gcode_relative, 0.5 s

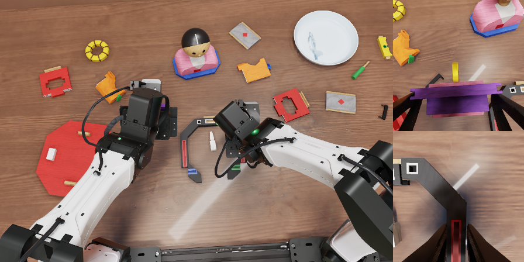R 282 -67 18, 33 -2 -94, -4 -100 1, 23. L 342 153 104, 64 -6 -76, -10 -99 -1, 80. Camera 30 52 850, 33 0 -94, -6 -100 -2

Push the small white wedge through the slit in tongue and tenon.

T1 G91 G1 X0.0 Y0.7 Z-0.1 A0.0 B0.0 C0.0 S23.3
T2 G91 G1 X0.0 Y0.0 Z0.0 A0.0 B0.0 C0.0 S40.2
